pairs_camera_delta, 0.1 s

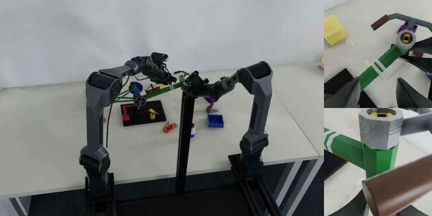R 120 -85 1421, -49 -6 87, 70 -62 35, 16. L 17 -123 1341, 42 23 88, 84 27 -47, 41. Camera 1000, 2 -75 -66

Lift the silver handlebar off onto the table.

R: position x=+0 y=+0 z=+0 grip=-16 | L: position x=+17 y=-12 z=+5 rotation rx=+0.9 ry=+5.5 rz=+1.7 grip=+1
